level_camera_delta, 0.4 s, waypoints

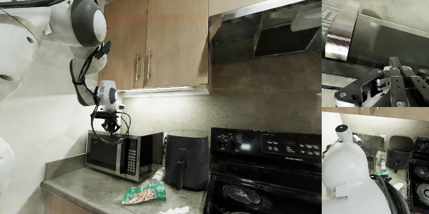R -301 128 828, 3 95 31, -98 -3 17, 0. Camera 391, 0 -8 100, 100 -4 0

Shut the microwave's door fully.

R503501503499503497499
